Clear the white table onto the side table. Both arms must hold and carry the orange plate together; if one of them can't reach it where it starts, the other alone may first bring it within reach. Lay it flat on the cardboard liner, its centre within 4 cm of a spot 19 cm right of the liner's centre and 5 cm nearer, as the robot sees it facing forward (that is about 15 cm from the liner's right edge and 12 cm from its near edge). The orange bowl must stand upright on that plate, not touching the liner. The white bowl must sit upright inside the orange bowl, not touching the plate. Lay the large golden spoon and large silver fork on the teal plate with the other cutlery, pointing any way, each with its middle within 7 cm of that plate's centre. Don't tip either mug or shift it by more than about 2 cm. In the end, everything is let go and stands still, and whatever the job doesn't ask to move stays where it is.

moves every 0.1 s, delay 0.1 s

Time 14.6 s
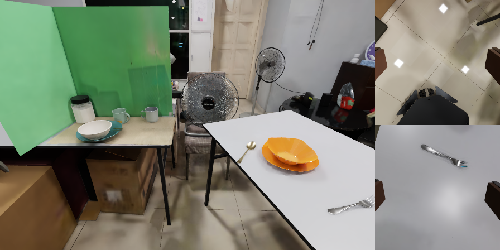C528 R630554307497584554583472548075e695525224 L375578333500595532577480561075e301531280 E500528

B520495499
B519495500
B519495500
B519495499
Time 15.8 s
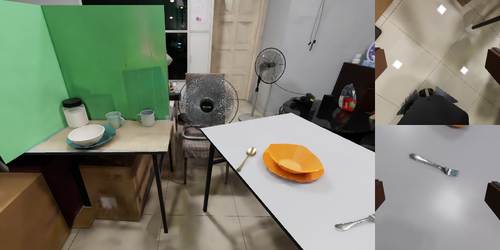C528 R630554307497584554583472548075e695525224 L375578333500595532577480561075e301531280 E500528

B520494499
B519494499
B519494499
B519495499
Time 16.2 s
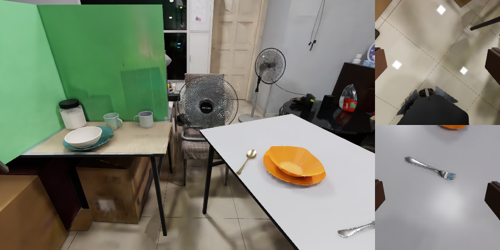C528 R630554307497584554583472548075e695525224 L375578333500595532577480561075e301531280 E500528

B519495499
B519495500
B519495500
B519495499
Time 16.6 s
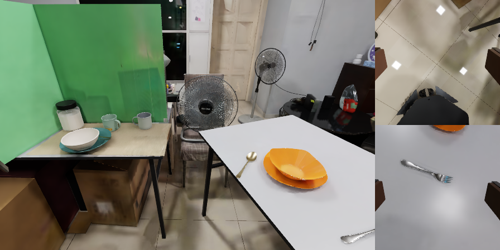C528 R630554307497584554583472548075e695525224 L375578333500595532577480561075e301531280 E500528

B520495499
B520495499
B520494500
B519494499
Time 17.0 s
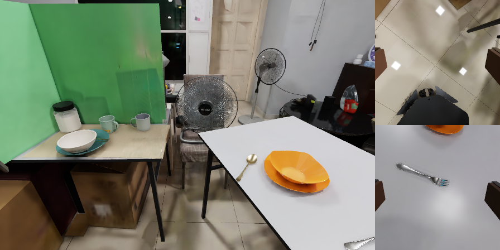C528 R630554307497584554583472548075e695525224 L375578333500595532577480561075e301531280 E500528

B519494499
B519495499
B519495499
B519495499
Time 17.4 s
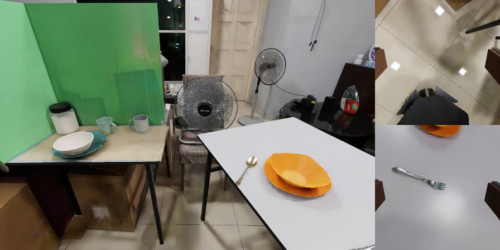C528 R630554307497584554583472548075e695525224 L375578333500595532577480561075e301531280 E500528

B519495500
B519495500
B520494499
B520494499
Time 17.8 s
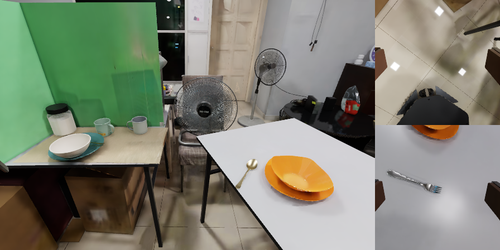C528 R630554307497584554583472548075e695525224 L375578333500595532577480561075e301531280 E500528

B520494499
B520495499
B519495500
B519495500
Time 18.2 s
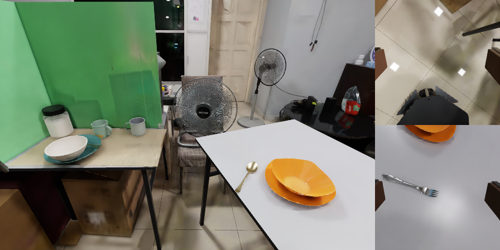C528 R630554307497584554583472548075e695525224 L375578333500595532577480561075e301531280 E500528

B519495499
B519495499
B519495499
B519494499
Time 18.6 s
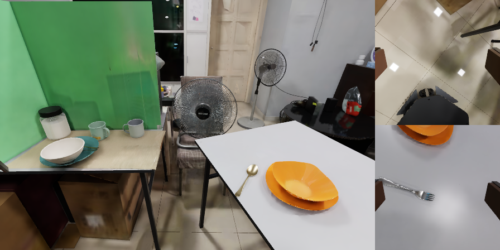C528 R630554307497584554583472548075e695525224 L375578333500595532577480561075e301531280 E500528

B519494500
B519494500
B520495499
B520495499
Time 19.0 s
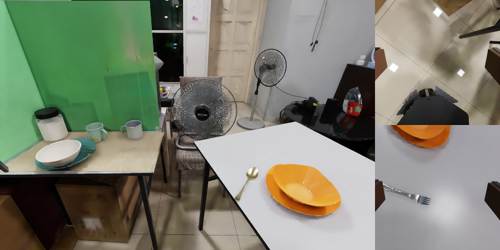C528 R630554307497584554583472548075e695525224 L375578333500595532577480561075e301531280 E500528

B520495499
B519495499
B519495500
B519494499
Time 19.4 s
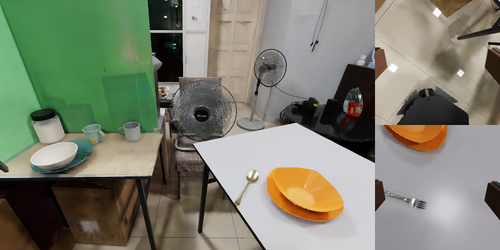C528 R630554307497584554583472548075e695525224 L375578333500595532577480561075e301531280 E500528

B519494499
B519494499
B519495500
B519495499
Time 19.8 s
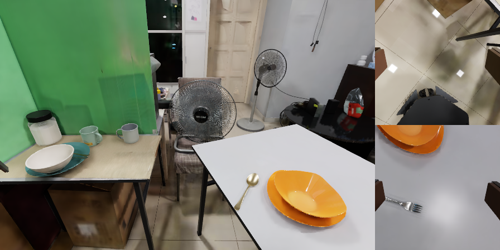C528 R630554307497584554583472548075e695525224 L375578333500595532577480561075e301531280 E500528

B520495499
B520495500
B515496500
B510497500
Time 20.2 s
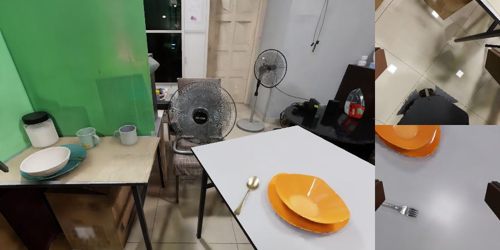C528 R630554307497584554583472548075e695525223 L375578333500595532577480561075e301531279 E500528

B505498500
hold
hold
hold
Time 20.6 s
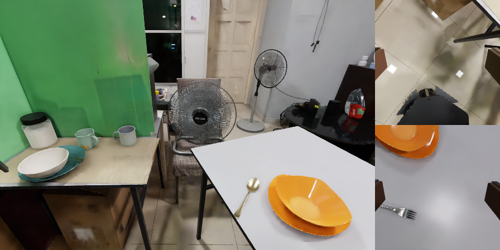C528 R630554307497584554583472548075e695525224 L375578333500595532577480561075e301531280 E498533

E465599
E465599
E487553
E499511
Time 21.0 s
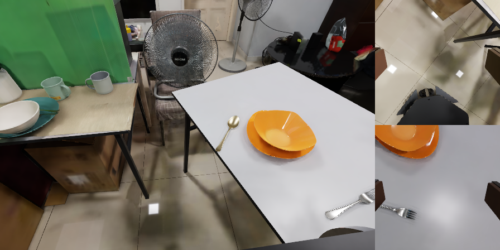C547 R622550320491584553577472558075e696522245 L366574316496595532569480569075e298527255 E493546

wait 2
B506498499
B511498498
B516497497
B519497496
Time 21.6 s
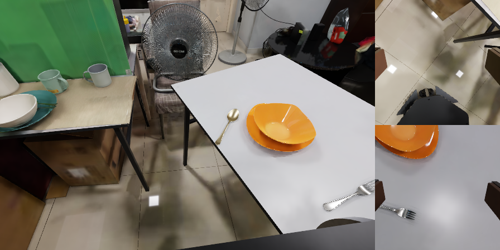C547 R622550320491584553577472558075e696522245 L366574316496595532569480569075e298527255 E493548

B520497496
B520497496
B514498497
B509498498
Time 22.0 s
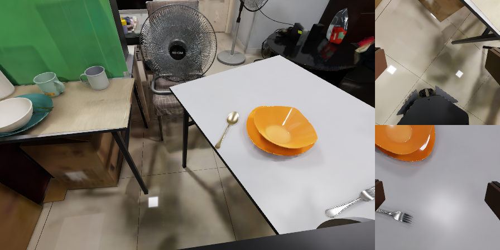C547 R622550320491584553577472558075e696522244 L366574316496595532569480569075e298527254 E493548

hold
hold
hold
hold
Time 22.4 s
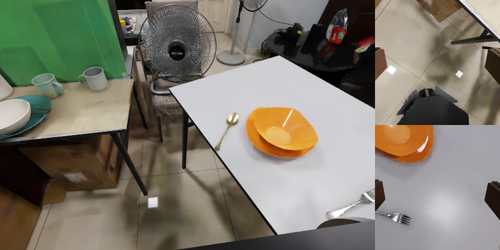C547 R622550320491584553577472558075e696522245 L366574316496595532569480569075e298527255 E493548

hold
B500495500
B499491500
B498487500
B496484499
B495483499
B494482500
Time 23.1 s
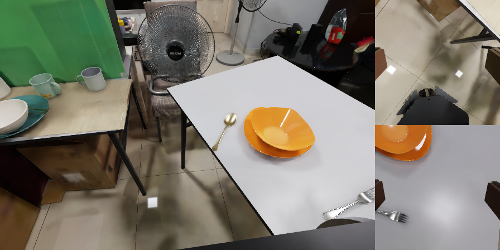C547 R622550320491584553577472558075e696522245 L366574316496595532569480569075e298527255 E493548

B494482500
B494482499
B494482499
B494482499
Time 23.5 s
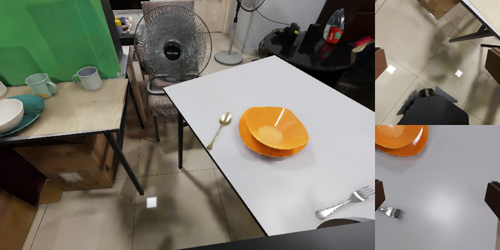C547 R622550320491584553577472558075e696522245 L366574316496595532569480569075e298527255 E493548

B496487500
B497491500
hold
hold
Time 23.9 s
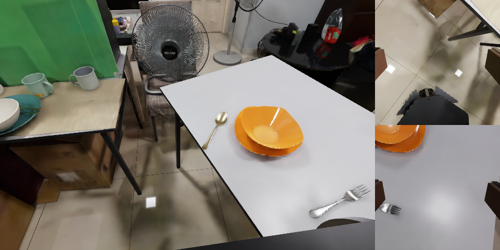C547 R622550320491584553577472558075e696522245 L366574316496595532569480569075e298527255 E493548

hold
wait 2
R499506503497501503500 L515506511502502495500
R497512507495502506500 L530512521505504490500
R496518511492504510492 L541518528506506487492
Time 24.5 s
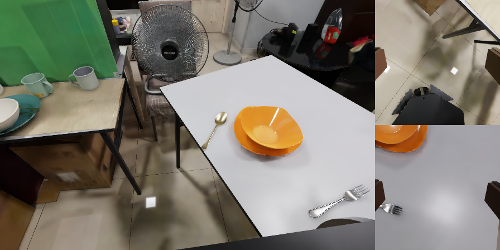C547 R621552321488586550579477557075e696523247 L372576321505593536569471566075e298529257 E493548

R495522513490505512492 L549521534507507485492
R495524514489505513492 L551522534507507484492
R495526515489505514494 L551522534506508483494e502529525
R495526515489505514492 L553521531507508483493e503532526
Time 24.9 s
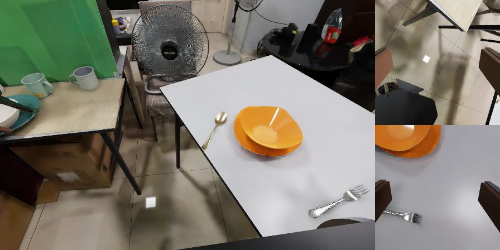C547 R619562328473589538585503553063e699529251 L396585337533584544566446553064e299537265 E493548

R495526514488505514493 L555523528507507483494
R494526514488505514492 L556521524507508483492
R494526515488505514494 L558520521507508483494
R495525515488506514492 L560519517507508484492
